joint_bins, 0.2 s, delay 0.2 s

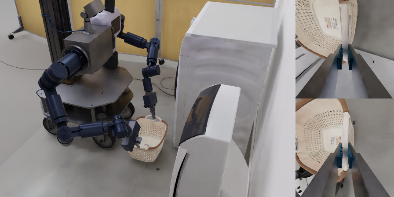R joints 137 -57 32 79 -111 64 34, 427 -281 208, 20 41 -89, 2 -91 -42, 9. L joints 13 92 19 -72 120 -43 -96, 427 4 211, 35 -39 -85, -1 91 -42, 9. Camera 917 -1474 1426, -28 78 -56, 94 34 0

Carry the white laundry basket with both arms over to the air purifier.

126 132 130 126 133 127 119 0 130 136 128 135 128 127 126 0
